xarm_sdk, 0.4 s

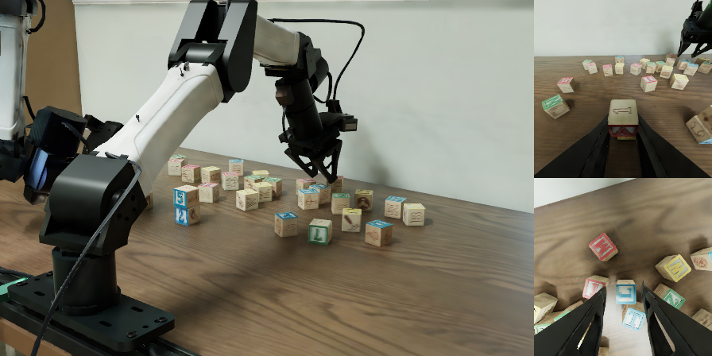R 594 -161 54, 39 -11 -91, -26 -96 0, 46. L 337 70 53, 96 2 -26, 1 -100 -2, 29. Camera -368 -766 341, 77 59 -25, 61 -79 1
right.set_servo_cartesian([593.8, -161.1, 53.6, -180.0, -23.9, -15.3])
right.set_gripper_position(387)
left.set_servo_cartesian([337.2, 70.0, 53.5, -176.0, -74.8, -3.1])
left.set_gripper_position(246)

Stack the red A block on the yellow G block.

right.set_servo_cartesian([595.9, -163.4, 51.8, -180.5, -24.5, -14.6])
right.set_gripper_position(384)
left.set_servo_cartesian([344.1, 65.6, 50.0, -179.1, -75.1, -1.0])
left.set_gripper_position(154)
